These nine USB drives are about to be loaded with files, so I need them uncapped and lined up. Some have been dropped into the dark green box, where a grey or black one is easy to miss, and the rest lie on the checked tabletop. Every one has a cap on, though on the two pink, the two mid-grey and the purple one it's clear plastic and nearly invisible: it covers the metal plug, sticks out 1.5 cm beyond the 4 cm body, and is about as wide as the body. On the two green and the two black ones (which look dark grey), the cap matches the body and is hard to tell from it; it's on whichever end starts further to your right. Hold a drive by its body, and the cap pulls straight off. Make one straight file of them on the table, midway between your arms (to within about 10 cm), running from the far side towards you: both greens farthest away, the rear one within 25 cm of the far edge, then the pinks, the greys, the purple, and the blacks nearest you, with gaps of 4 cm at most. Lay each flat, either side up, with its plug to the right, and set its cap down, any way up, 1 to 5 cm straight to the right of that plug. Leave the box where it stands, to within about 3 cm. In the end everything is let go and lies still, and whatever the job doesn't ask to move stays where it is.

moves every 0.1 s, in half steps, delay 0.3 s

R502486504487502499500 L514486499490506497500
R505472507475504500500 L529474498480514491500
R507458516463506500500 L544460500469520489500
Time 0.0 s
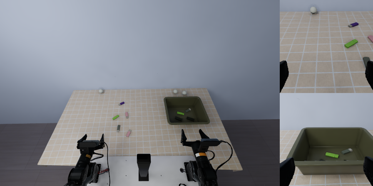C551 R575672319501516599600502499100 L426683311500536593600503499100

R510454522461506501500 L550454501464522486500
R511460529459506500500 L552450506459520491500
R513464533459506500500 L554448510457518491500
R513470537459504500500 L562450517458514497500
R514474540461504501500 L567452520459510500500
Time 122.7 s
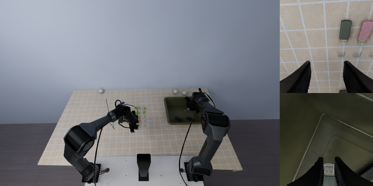C551 R594701374512597519541512410016 L494691333528596501503498600041

R445472464495510513490 L501494503
R437472462495512513490 L500496504
R426468456494514515490 L501496507497498498500
R442474465496512511490 L502496505
R440476464495512513490 L500494504495498497500
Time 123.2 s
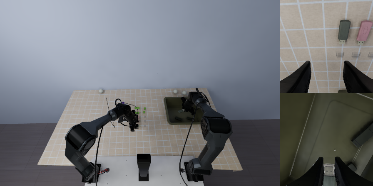C551 R581695367506599516534513407016 L494691334528596500502499600041

R435476461495512513490 L501494503494498499500
R425472453494514515490 L500494504494498499500
R440478464495510513490 L501496503
R438480463495510513490 L501496503
R433480460492512514490 L502496504
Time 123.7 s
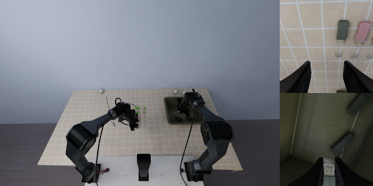C551 R568690360500599513527513404016 L494691335528596499501501600041

R424478452491514516490 L502496505
R441482462493510512490 L501496503
R438486463493510512490 L501496503497498498500
R432486461493512512490 L501494503
R422486456491514516490 L500496504494498499500
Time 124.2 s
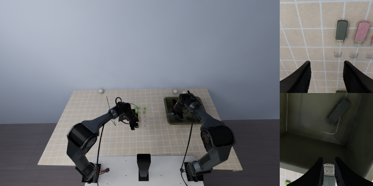C551 R555687354493599510520512403016 L494691336528596498501502600041

R438488463493510512490 L501496503
R438492463493510512490 L501496503
R432494461490512513490 L501496503
R420496459489514515490 L502494505497498498500
R437496469493510512490 L501494503
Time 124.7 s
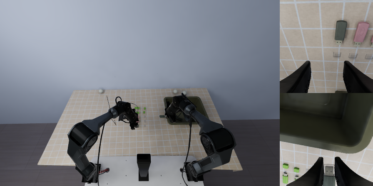C551 R543686348488599508514510401016 L494691336528596497500503600041

R437504473493510512490 L501496503
R431514475493512512490 L501496503497498498500
R420522475492514514490 L502496505495498497500
R437520481493512512490 L501496503
R441530487491512511490 L501494503
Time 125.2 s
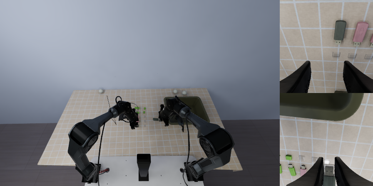C551 R528687341481598504506505400016 L494691337528596496500504600041

R439538490490512513490 L500494500
R429550492489514515490 L500494500
R445536492493510512490 L500496500
R450538495494510510490 L502496501
R454538497496508507490 L502494501
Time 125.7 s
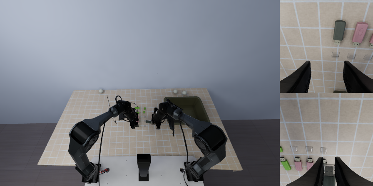C551 R517693339475597501500501400016 L494691337529596496499505600041

R454542499494508506490 L500494500
R466530499495506504490 L500494500
R469522501497504505490 L505508498
R470516504500504504490 L508516498
R472514505500504504490 L510522499
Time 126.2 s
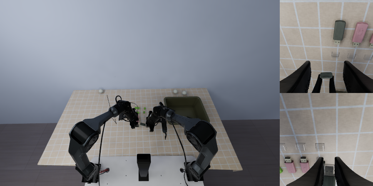C551 R509702337473596499497498400016 L494691337529596496499505600041

R474512506 L508524498
R478504506 L508518498
R483498506 L508514498
R487494506 L510514499
R487492506 L510516499
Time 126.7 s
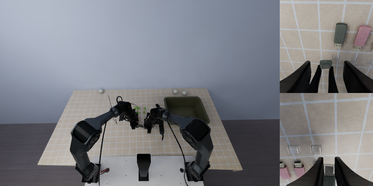C551 R505706337472596499496497400016 L494695337528596494498506600041

R490494506 L511518497
R490494506 L508512498
R490494506 L506506497
R490494506 L504502498
R490494506 L504502498
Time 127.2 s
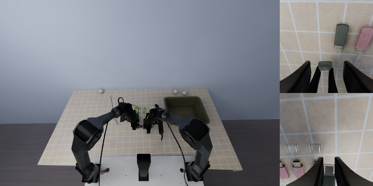C551 R505706337472596499496498400016 L495698337528596494498506600041

R490492506 L504500498
R490492506 L504500498
R490492506 L504500498
R491492504
R491492504 L504500498
R491494504
R494496503
R494496503
R494496503
R494496503
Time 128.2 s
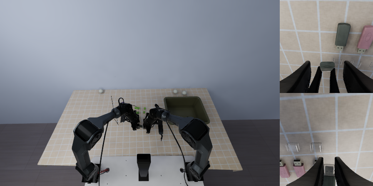C551 R504706337472596499496498400016 L496698337529595494498507600041

R494496503
R495496502
R495496502
R495496502
R496496502
R496496502
R496498502
R497498501
R497498501
R497498501
R497498501
R497498501
R497498501 L500500500500498500460
L500500500500498500460
L500500500500500500473
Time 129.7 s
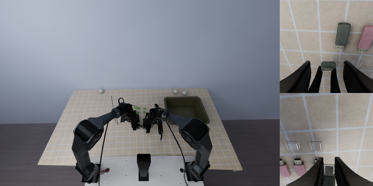C551 R504706337471596499495497400016 L496698337529595494498507600034

L500500500500500500483
L500500500500500500483
L500500500500500500483
R503500502 L496496500
R508500502 L493492501
R515504502 L486486501
R525506500 L478480502
R532508500 L474474501
R539510499 L470470499
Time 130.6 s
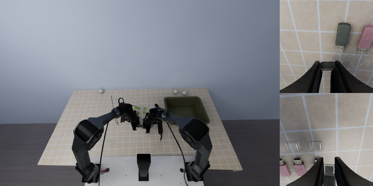C551 R504706337471596499495497400016 L496698337529595494499506600017

R540512498 L470470497
R536508497 L471470498
R530504496 L476474498
R525504496 L479478500
R511504488 L484494491504502489490
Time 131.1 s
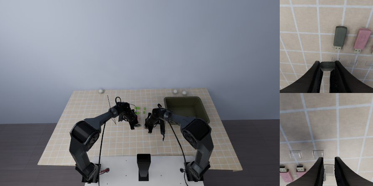C551 R509708338470595499494497400016 L492694337530595495498506600017

R501504482502500497490 L487506486508502474490
R495506476 L493518484510502462490
R492508473503500495490 L499524493513502457490
R498514476504500493490 L502530497516502456490
R499518481504500493490 L503532499516502456490
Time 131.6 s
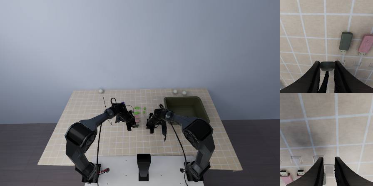C551 R509708336470595500493498400016 L489696333542591494501506600017

R505514487 L502522504513502468490
R506514490 L502522505509500480490
R509514492 L500522504505500487490
R509516492 L499524502504500489490
R510516490 L498522503503500490490
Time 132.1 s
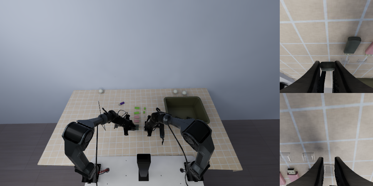C551 R507710334471596502493500400016 L489702332561579500503498600017

R510516490 L498518503502500492490
R510516490 L498516503
R510518490 L497514501
R510518490 L498514499
R511518488 L497514501
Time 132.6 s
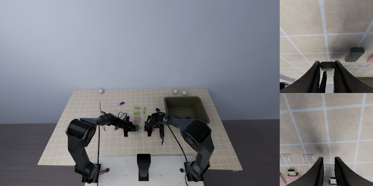C551 R507710334472596503492501400016 L488707332565576501503497600017

R509514489 L498508503
R509512489 L498504503
R510512490
R509510492
R510510490
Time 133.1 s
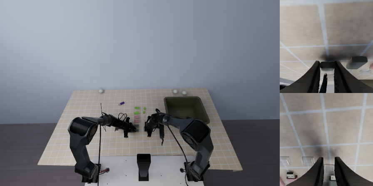C551 R507711334472596503492501400016 L488709331566575500503497600017

R510510490
R510510490
R510510490
R510510490
R507508492
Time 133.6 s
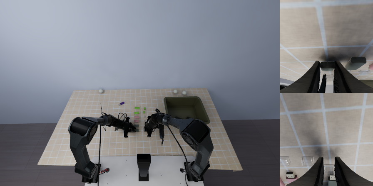C551 R507711334472596503492501400016 L488709332566575501503496600017

R505506496
R503504499
R503502499
hold
hold
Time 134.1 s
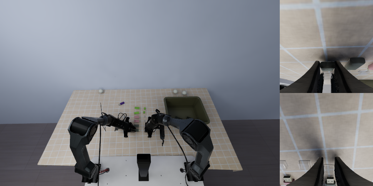C551 R508713333473596502492500400016 L488709332566575501502496600017

R501502498501500498518 L501498498500500500517
R501502498501500498518 L501498498500500500517
R501502498500500500515 L501498498500500500514
hold
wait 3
R502496501 L491480508504504500500
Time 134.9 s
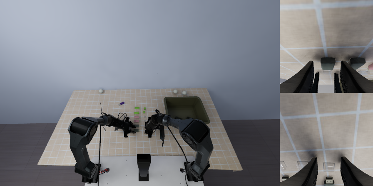C551 R508713332473596502493500400034 L488709332566575501502497600033

R503492499 L479460516508508502500
R501486498 L475454523519518506500
R501484498 L476456530528526511500
R501480498 L479466534533532512500
R502478497 L479472534534536513500
R503478495 L479476534536538514500
R503478495499500502500 L479476537535540515500
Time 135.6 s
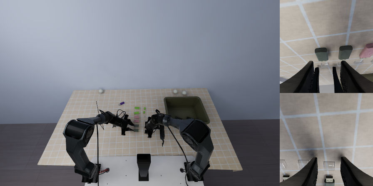C551 R508712333473596503493501400034 L484703335562578502514486598033

R503478495 L480478539535540515500
R505478496 L480478539535540515500
R506478494 L480480539533540514500
R505476491497500501500 L479482541532540516500
R505474491496500502500 L479484541532540516500
